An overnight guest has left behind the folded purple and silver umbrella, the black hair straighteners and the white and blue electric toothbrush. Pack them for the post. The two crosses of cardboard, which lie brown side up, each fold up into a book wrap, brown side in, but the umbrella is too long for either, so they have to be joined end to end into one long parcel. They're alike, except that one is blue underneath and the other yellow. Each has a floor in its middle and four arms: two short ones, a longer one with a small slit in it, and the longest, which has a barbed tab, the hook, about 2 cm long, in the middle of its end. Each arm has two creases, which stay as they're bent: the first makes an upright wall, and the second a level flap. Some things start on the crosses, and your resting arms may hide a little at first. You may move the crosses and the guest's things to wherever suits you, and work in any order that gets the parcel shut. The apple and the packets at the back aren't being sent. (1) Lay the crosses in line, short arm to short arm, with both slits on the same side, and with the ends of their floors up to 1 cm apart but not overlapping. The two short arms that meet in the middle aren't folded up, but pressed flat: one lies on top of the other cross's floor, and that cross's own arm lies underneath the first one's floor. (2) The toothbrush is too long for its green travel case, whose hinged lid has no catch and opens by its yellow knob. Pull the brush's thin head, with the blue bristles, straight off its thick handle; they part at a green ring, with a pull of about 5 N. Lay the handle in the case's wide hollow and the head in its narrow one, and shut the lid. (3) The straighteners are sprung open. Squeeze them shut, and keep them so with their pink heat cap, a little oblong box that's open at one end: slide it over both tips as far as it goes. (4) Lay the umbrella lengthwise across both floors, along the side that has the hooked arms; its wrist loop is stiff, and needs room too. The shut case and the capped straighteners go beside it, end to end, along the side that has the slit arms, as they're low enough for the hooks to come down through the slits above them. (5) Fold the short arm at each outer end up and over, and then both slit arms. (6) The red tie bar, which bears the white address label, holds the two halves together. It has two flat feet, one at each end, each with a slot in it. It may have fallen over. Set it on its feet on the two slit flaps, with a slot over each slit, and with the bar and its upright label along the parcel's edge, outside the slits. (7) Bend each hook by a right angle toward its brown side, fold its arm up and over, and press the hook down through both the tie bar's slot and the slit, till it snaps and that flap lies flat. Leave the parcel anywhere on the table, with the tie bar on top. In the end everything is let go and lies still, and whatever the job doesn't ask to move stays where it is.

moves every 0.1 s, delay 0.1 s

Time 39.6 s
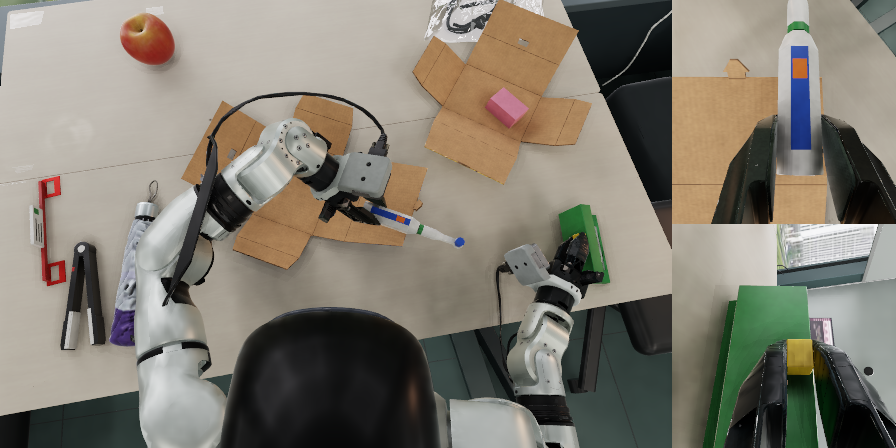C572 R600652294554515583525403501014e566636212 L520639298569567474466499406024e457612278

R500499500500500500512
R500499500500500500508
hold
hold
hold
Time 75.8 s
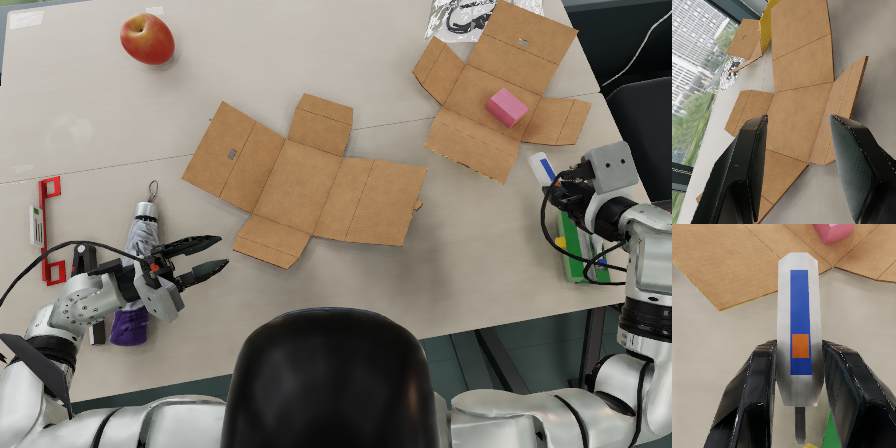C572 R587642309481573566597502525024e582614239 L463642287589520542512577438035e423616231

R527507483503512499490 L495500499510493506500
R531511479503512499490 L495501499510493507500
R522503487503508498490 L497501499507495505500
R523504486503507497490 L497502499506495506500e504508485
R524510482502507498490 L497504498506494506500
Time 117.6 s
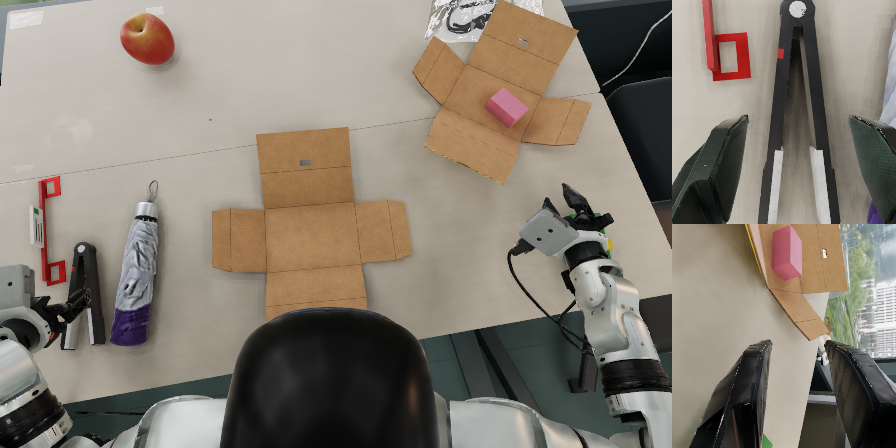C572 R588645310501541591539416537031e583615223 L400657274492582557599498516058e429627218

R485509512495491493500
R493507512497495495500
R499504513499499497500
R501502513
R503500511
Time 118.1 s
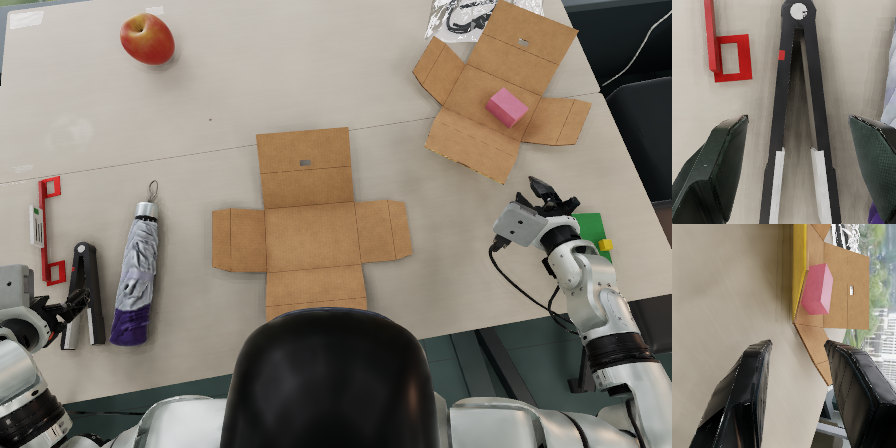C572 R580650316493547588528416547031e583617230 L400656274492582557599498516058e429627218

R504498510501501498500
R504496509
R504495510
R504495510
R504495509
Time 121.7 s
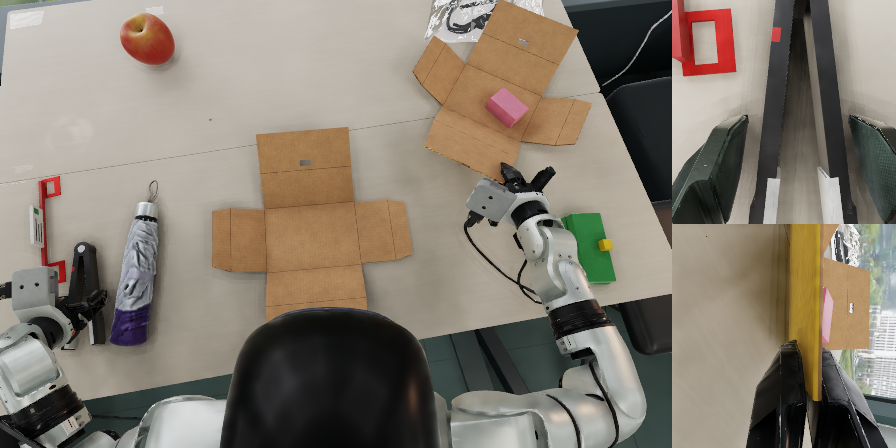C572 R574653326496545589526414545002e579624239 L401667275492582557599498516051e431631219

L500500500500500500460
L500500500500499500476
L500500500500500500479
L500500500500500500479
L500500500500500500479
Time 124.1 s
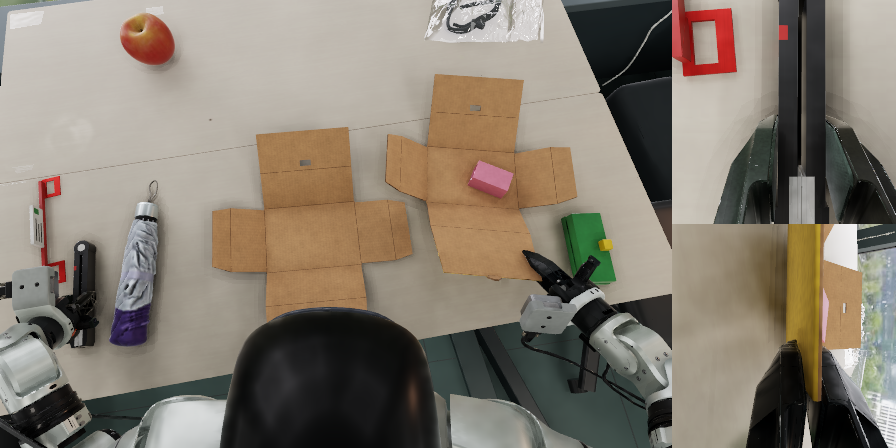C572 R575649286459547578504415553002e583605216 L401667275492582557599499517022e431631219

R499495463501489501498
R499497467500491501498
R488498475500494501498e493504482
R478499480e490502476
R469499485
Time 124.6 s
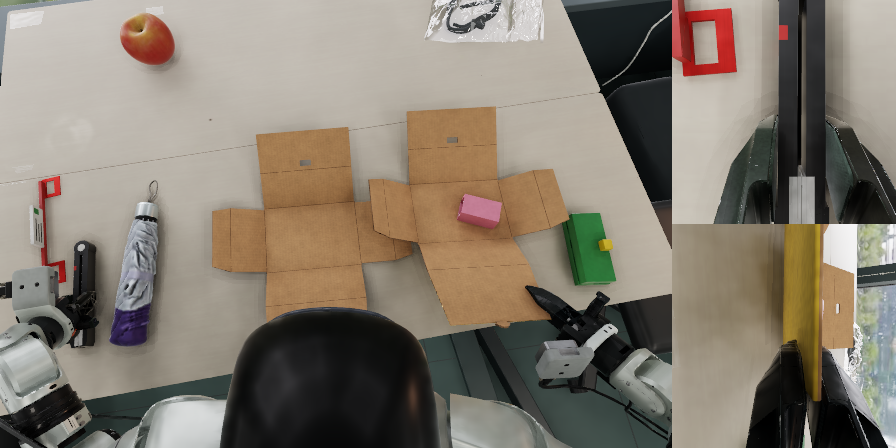C572 R572648273449545573498415552002e580606210 L401667275492582557599499517022e431631219

R466498491
R468498493
R472498493
R478499495
R487500496
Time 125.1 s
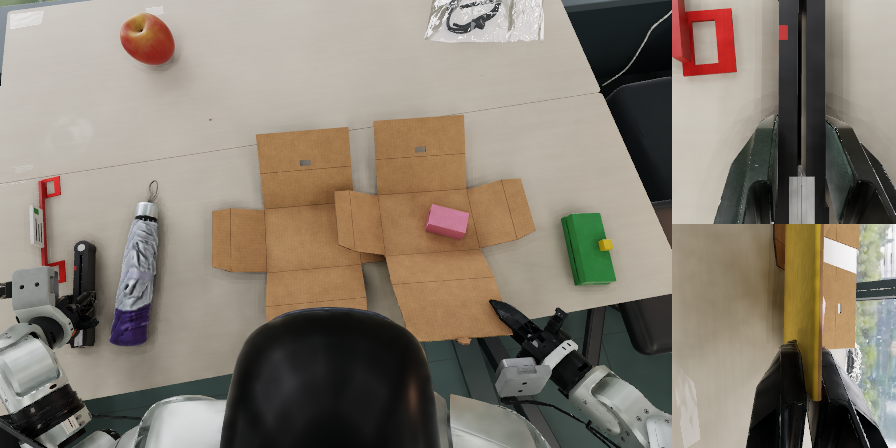C572 R559648269448545573497414551002e575606200 L401667275492582557599499517022e431631219

R489501495
R489502494
R489501494
R490501494
R491501494
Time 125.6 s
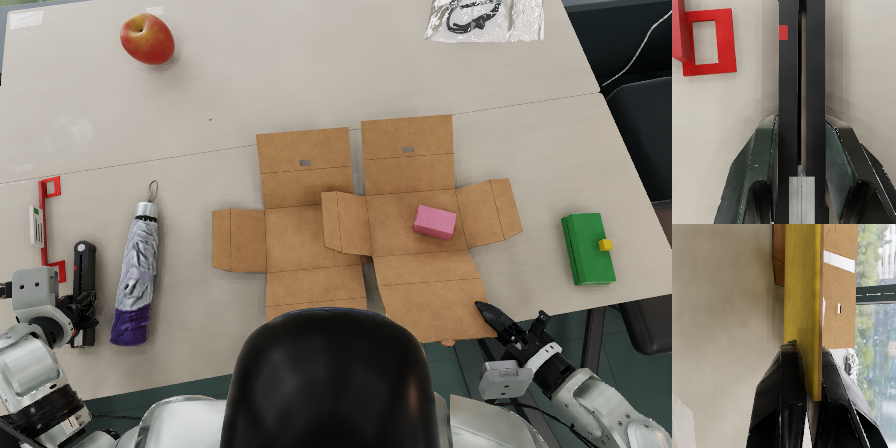C572 R554648268448545573496413550002e573607198 L401667275492582557599499517022e431631219

R490502494
R490502495
R492502495
R495501495
R498501495
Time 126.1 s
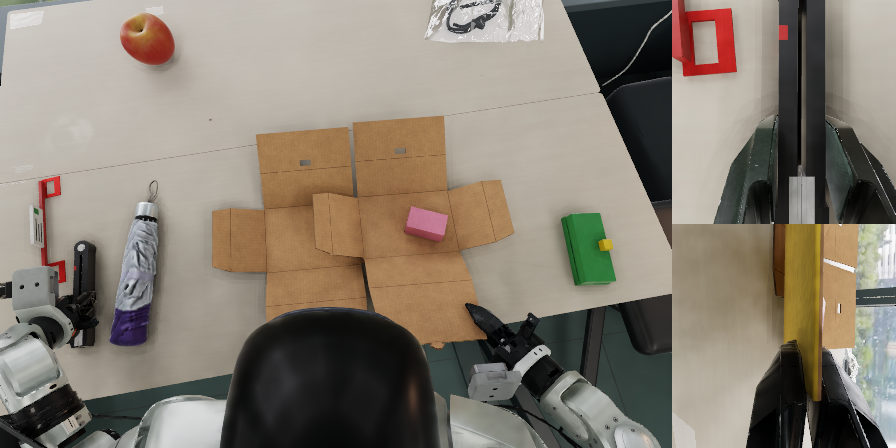C572 R551648268448545573496413550002e572607196 L401667275492582557599499517022e431631219

R499501496
R499501496
R499501496
R499500497
hold
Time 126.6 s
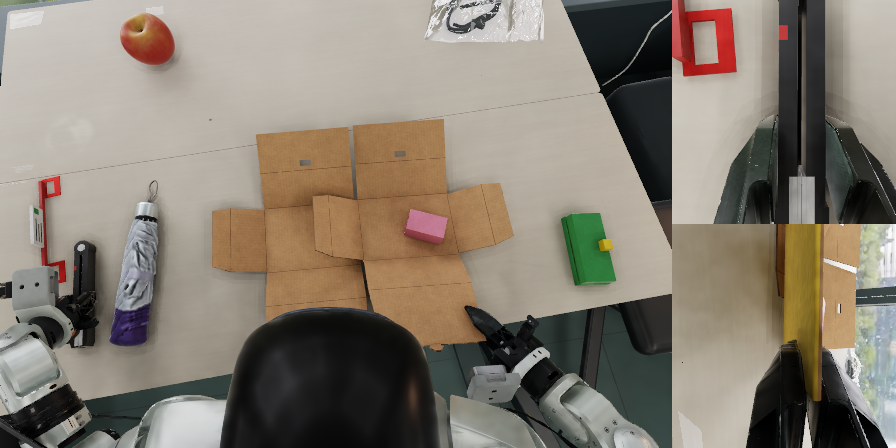C572 R551648267448545573496414551002e571607196 L401667275492582557599499517022e431631219

hold
hold
hold
hold
hold
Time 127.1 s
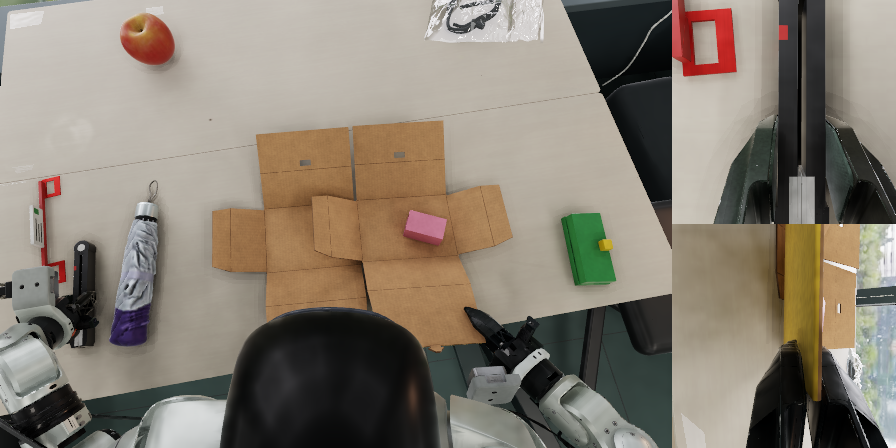C572 R550648266448545573497414551002e571607196 L401667275492582557599499517022e431631219

hold
R502503501
R504505502
R504505502
R502506500
R501508500
R501508500
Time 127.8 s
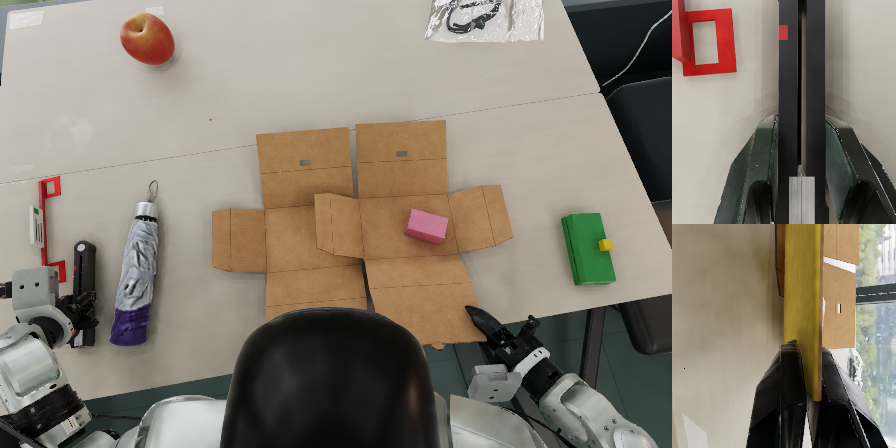C572 R551649267448544573499414551002e572608196 L401667275492582557599499517022e431631219

R502509499
R502510498
R502509499
R501507499
R501504499
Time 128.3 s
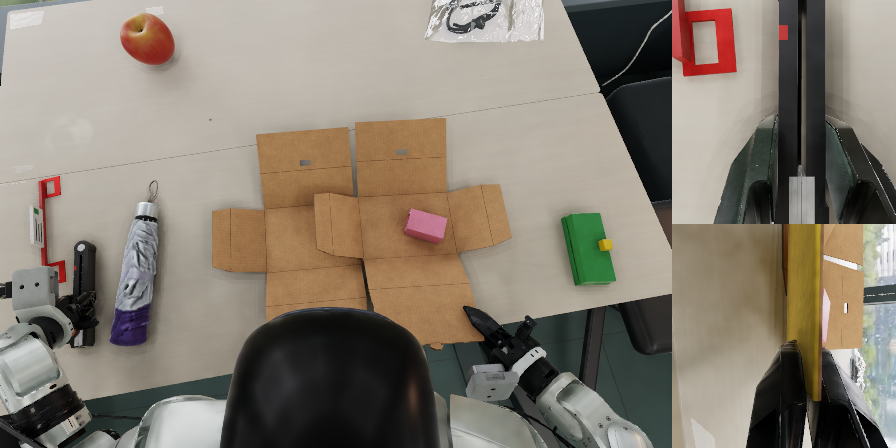C572 R551652267447544573499414551002e572610197 L401667275492582557599499517022e431631219

R501503499
R501503499
R501503499
R501503499
hold
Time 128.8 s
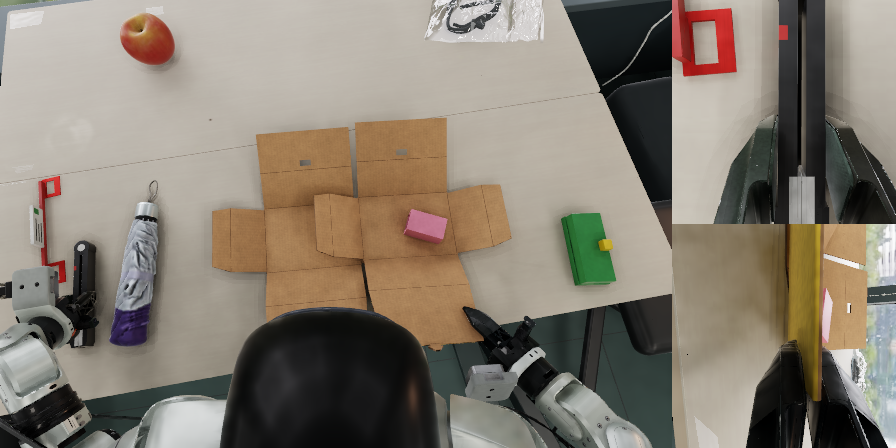C572 R551652267448544573498414551002e572610197 L401667275492582557599499517022e431631219

hold
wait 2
R502500499
R502500497500499500498
R502500498
R501500498
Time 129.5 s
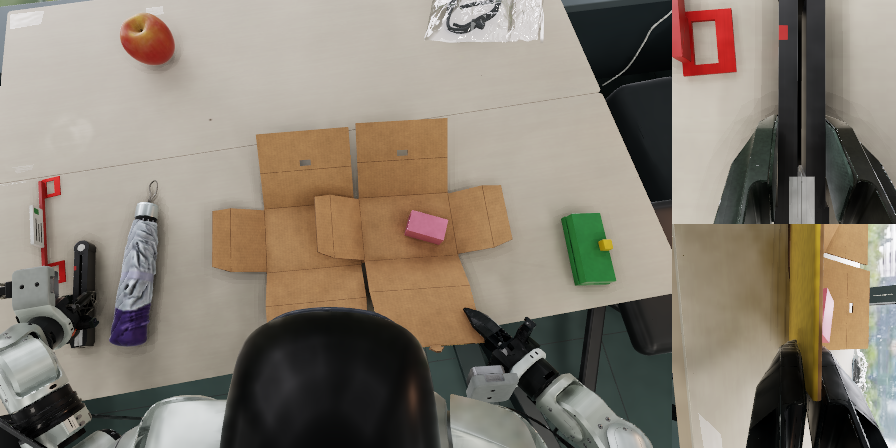C572 R552653266448544573498414551002e572610197 L401667275492582557599499517022e431631219

hold
hold
R501500499500499499532
R501500499500499499532
R500499500500500500522
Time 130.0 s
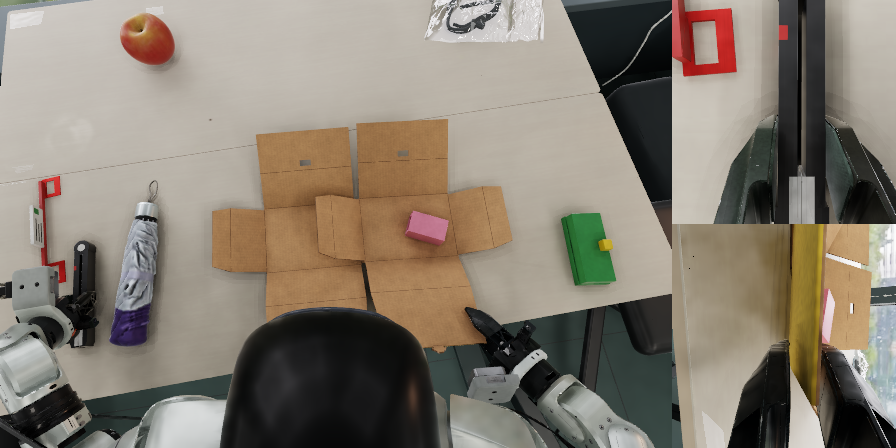C572 R552653266447545572497414551021e572610197 L401667275492582557599499517022e431631219

hold
hold
R499498501
hold
hold
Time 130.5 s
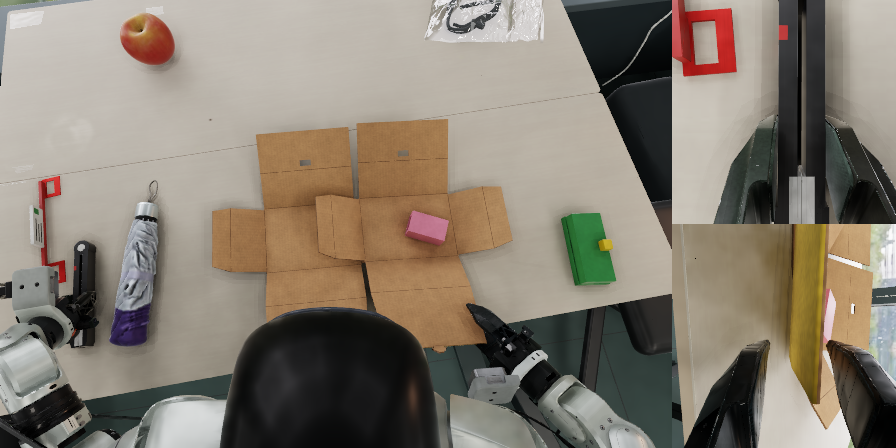C572 R552653266448545572497414551033e572609197 L401667275492582557599499517022e431631219

hold
R509500499
R518500499
R523500498
R521499499
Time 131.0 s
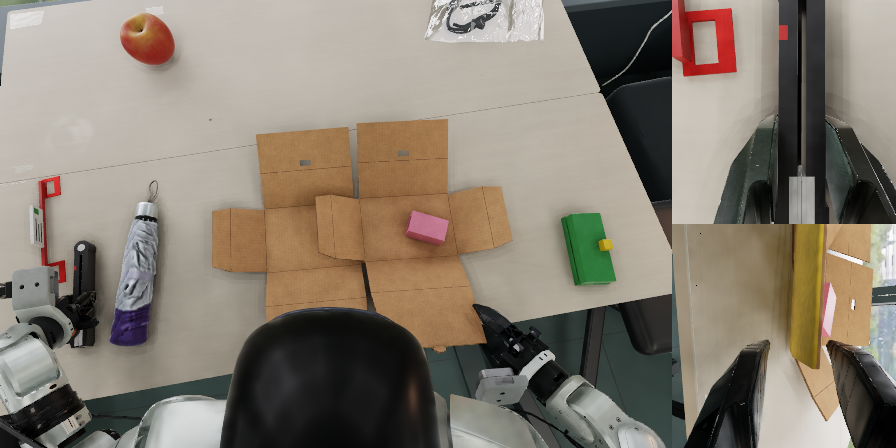C572 R555653266447545572497414552033e573609198 L401667275492582557599499517022e431631219

R517499499
R511500500
R509501499
R509501499
R510501499
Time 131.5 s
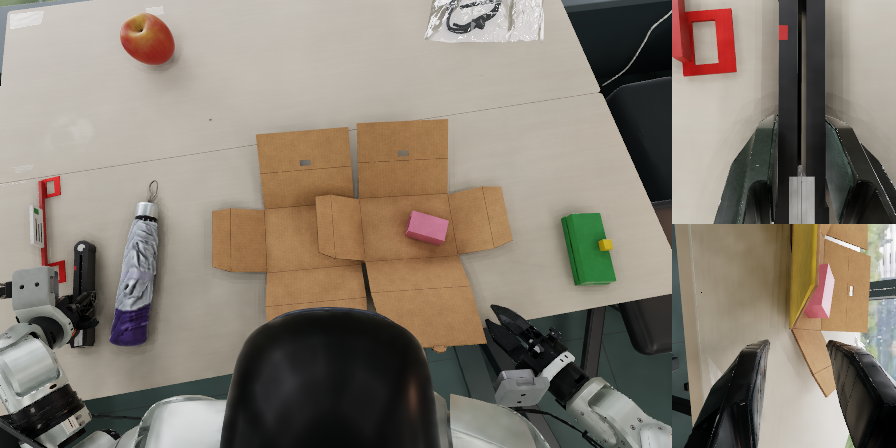C572 R561652265447545572498414551033e575608200 L401667275492582557599499517022e431631219

R510501499
R510501499
R509501499
R506501500
R504501500
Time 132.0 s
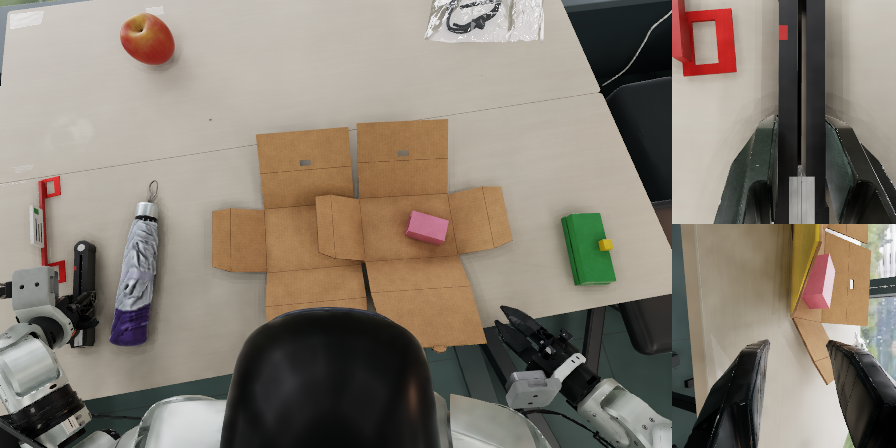C572 R564652265447545572498414551033e576608201 L401667275492582557599499517022e431631219

R502501500
R502501500
hold
hold
hold
hold
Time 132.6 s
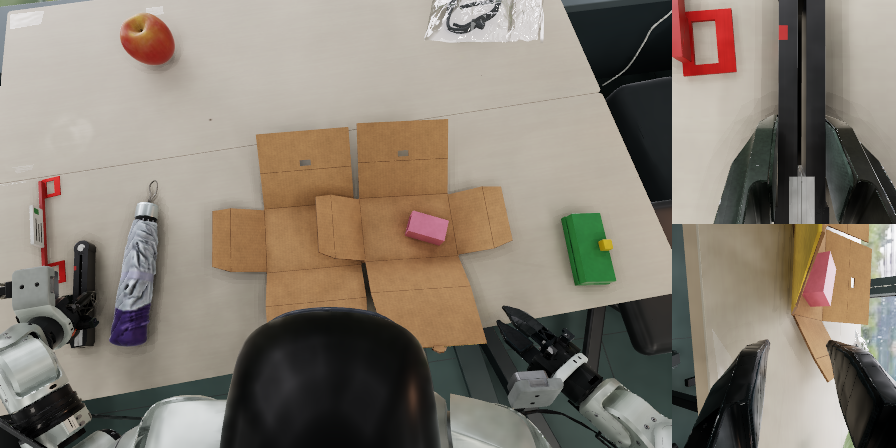C572 R565653265447545572498414551033e576608201 L401667275492582557599499517022e431631219

hold
hold
R500481501
R500462501
R498450513
R497447526504500501500
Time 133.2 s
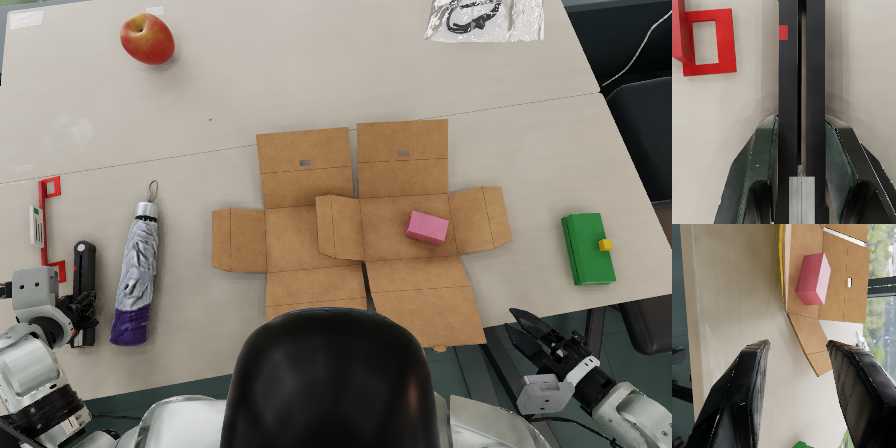C572 R565646264448548571496416554033e576602201 L401667275492582557599499517022e431631219

R498464522504500501500
R500481513504501502500
R501493505502502501500
R501497502
R502498501
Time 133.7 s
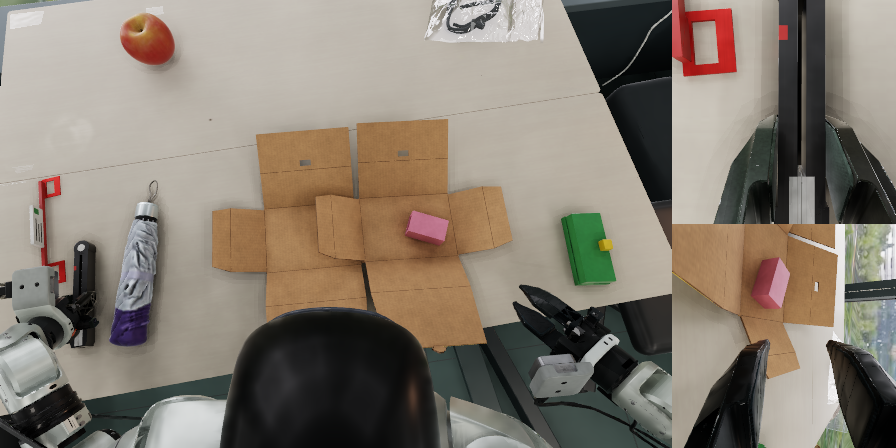C572 R564636270447546571496414552033e577594204 L401667275492582557599499517022e431631219

R501498501
hold
hold
hold
hold
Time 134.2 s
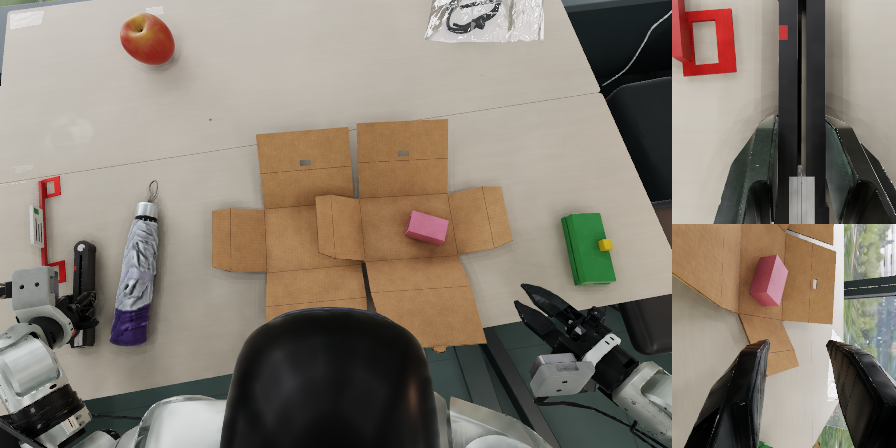C572 R565635270447545572497414551033e577595203 L401667275492582557599499517022e431631219

Re498514494
Re496528489
Re494537489
R499503497e493538492
R499501498e491542495
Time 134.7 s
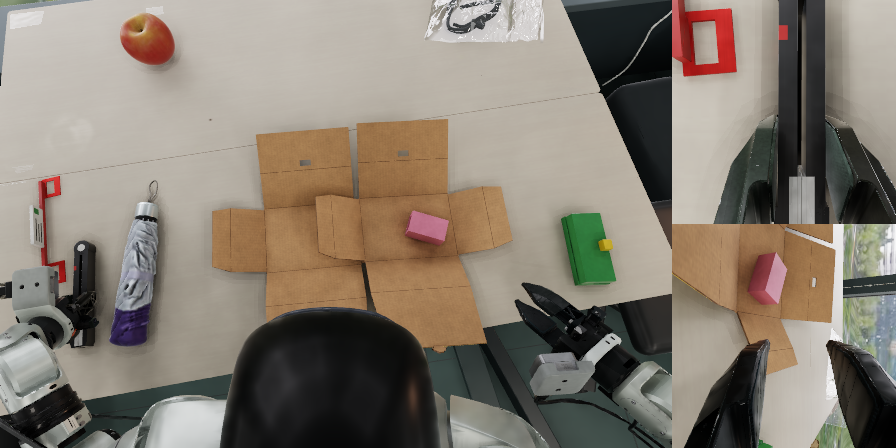C572 R565635270448546572496414552033e575603200 L401667275492582557599499517022e431631219

Re489546498
R498498501e487548503
R497498501e486548508
R497499500e485548512
R498500499e487538513
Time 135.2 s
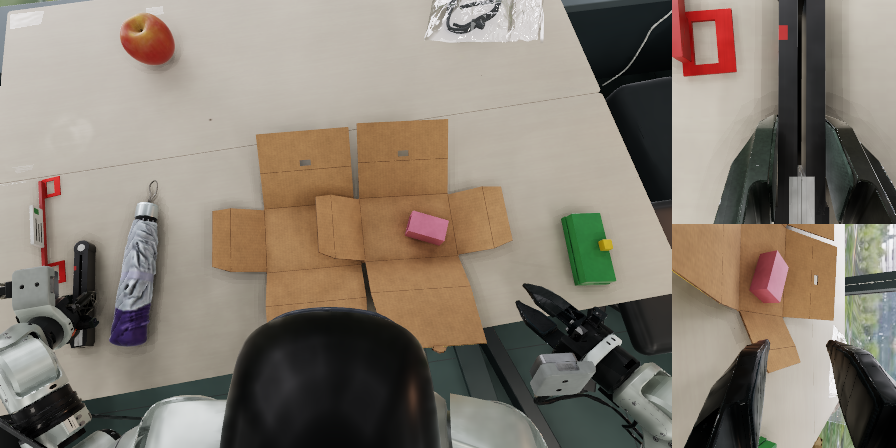C572 R565635270449545573498415552033e571618200 L401667275492582557599499517022e431631219

R498501499
R497502499
R497501500
R498500500
hold
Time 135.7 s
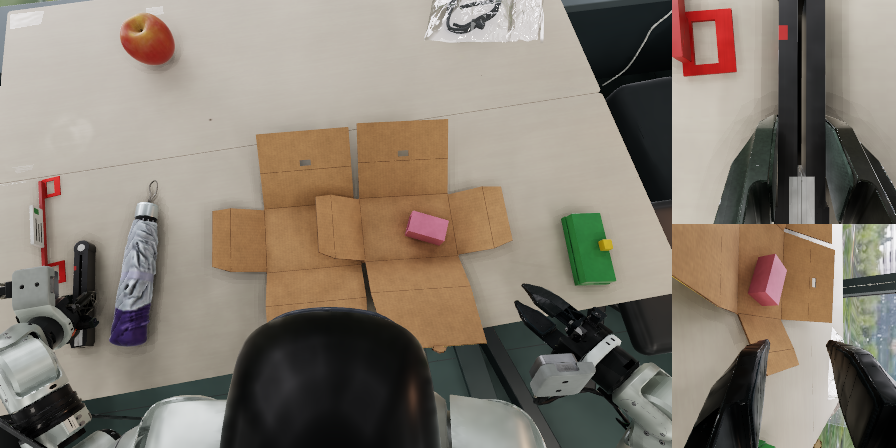C572 R565635270448544573498414551033e569626202 L401667275492582557599499517022e431631219

R500502499
hold
hold
hold
hold
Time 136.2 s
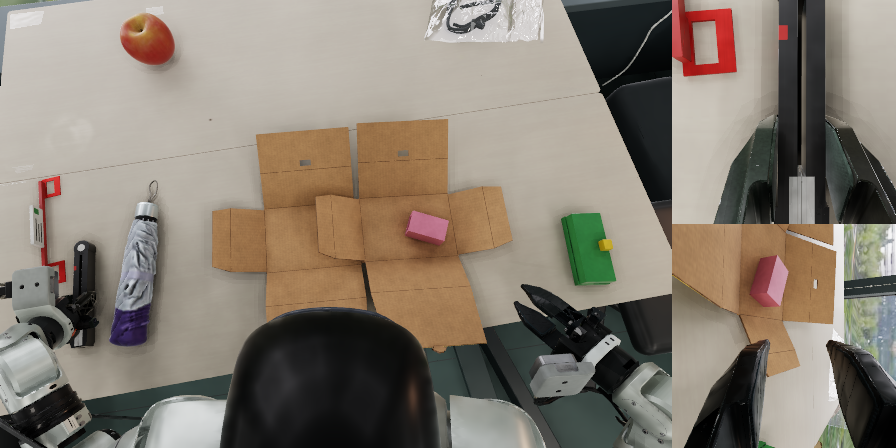C572 R565635270447545572498414552033e568627203 L401667275492582557599499517022e431631219

hold
R491502512495500504500 L500500500500500500529
R482503524490501508500 L500500500500500500529
R481505525488501508500 L500500500500500500522
R480507525486501508500 L499500504
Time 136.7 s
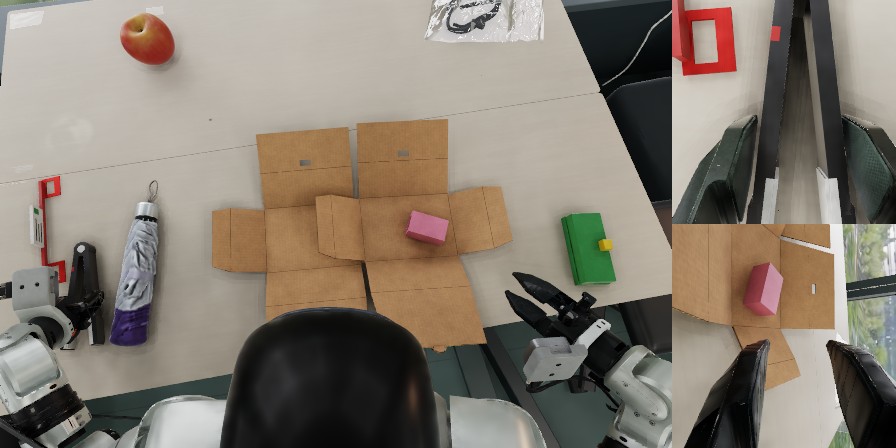C572 R561635275445546570503417556033e570628205 L401668275492582556599498517048e431631219

R477507527485501509500 L498500509498500500500
R479507524487501507500 L498500509
R478509523486502506500 L498500504
R475510524484502507500
R477509520486502505500
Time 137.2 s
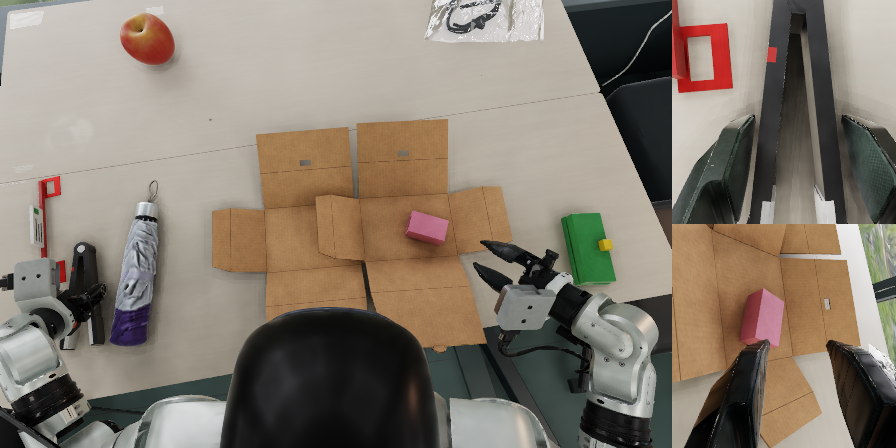C572 R552637286439551561514431571033e574627213 L401668278492583555599498517050e430631221

R476511518485502505466 L498499500500500500460
R472512519484502505466 L498499500500500500460
R475510517486502505481 L499499501500501500465
R473513514484502504500 L500499501500501500479
R469514514483502503500 L500500501500501500479
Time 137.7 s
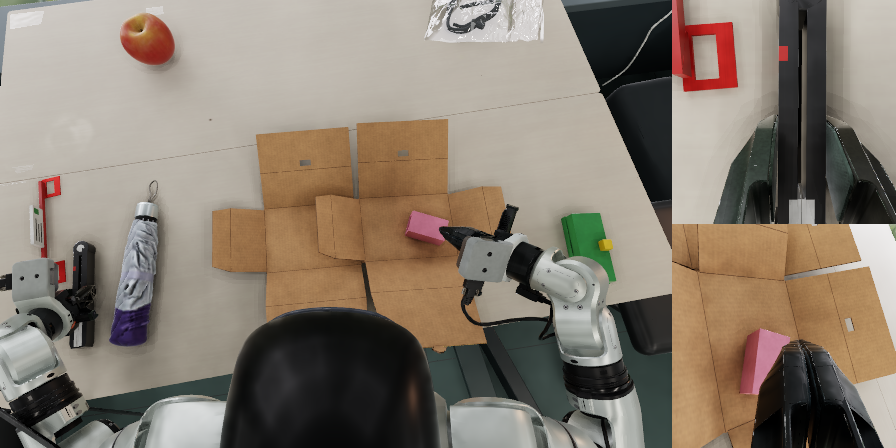C572 R541641295436557551521449583000e578627227 L400668277492583555599498517022e430630222

R472513512485502502500 L501500501500500500479
R472517508484502501500
R469517507483502500500
R471515507485502500500
R471518504484502499500
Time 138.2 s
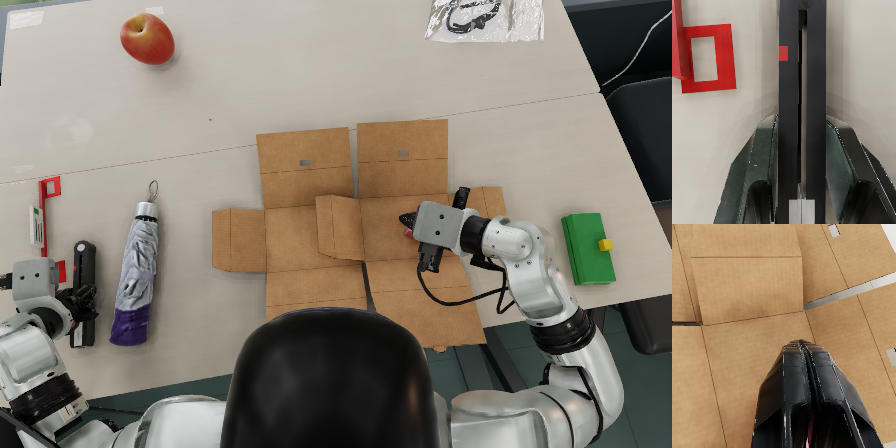C572 R527645300433564538524470592000e576628242 L400668278492583555599498517022e430630222

R471518504485502498500
R471516504486502497500
R484512503491502497500
R488510503493502497500
R488507503495502497500
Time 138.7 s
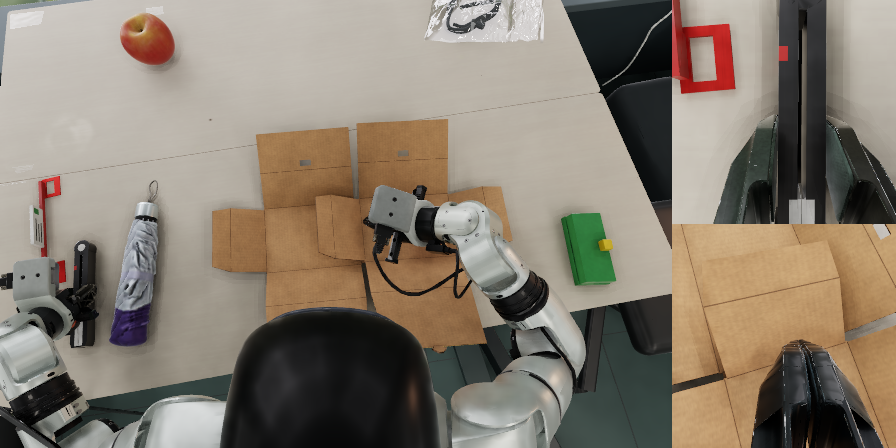C572 R515652301434571525526491596000e569630254 L400668278492583555599498517022e430630222

R486505504496501497500
R489504504497501497500
R491503505498501498500
R492502505499501498500
R493501505499501498500
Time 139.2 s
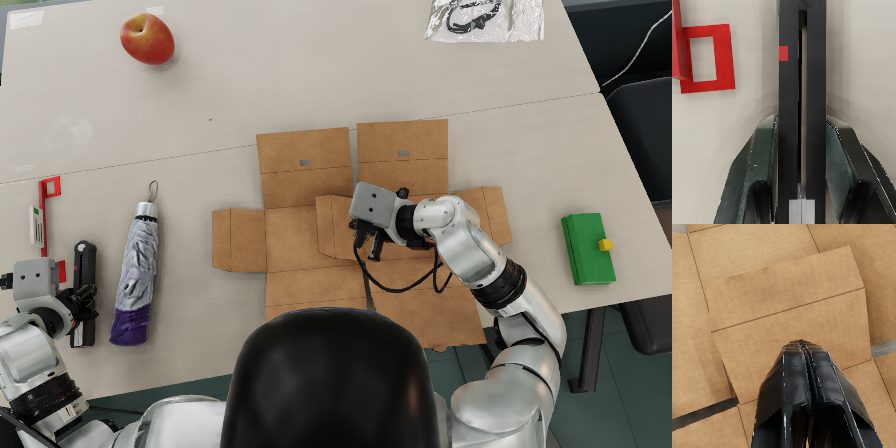C572 R509655300435574518526500596000e564630258 L400668278492583555599498517022e430630222

R493500505499501498500
R493500505
R495499505501500498500
R497498506
R499497506
